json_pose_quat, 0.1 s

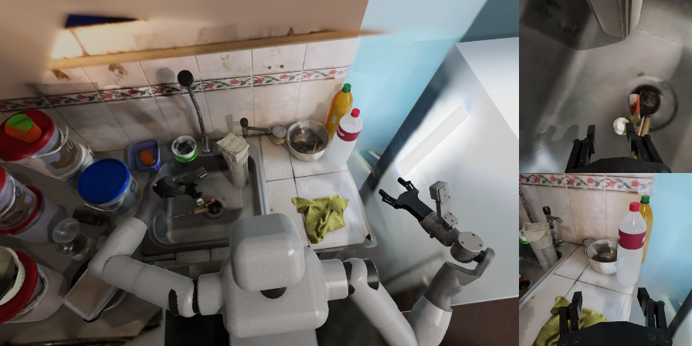R 262 -423 477, 89 40 -24, 41 -91 1, 72. L 502 275 126, 35 -34 -87, -87 -47 -16, 41. Camera -101 22 1325, 48 -3 -88, -11 -99 -2
{"right": {"position": [0.262, -0.423, 0.477], "rotation": [0.127, -0.771, -0.166, -0.602], "gripper": 0.072}, "left": {"position": [0.502, 0.275, 0.126], "rotation": [0.054, 0.822, -0.511, 0.246], "gripper": 0.041}}

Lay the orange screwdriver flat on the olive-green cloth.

{"left": {"position": [0.486, 0.249, 0.073], "rotation": [0.070, 0.824, -0.543, 0.145], "gripper": 0.040}}
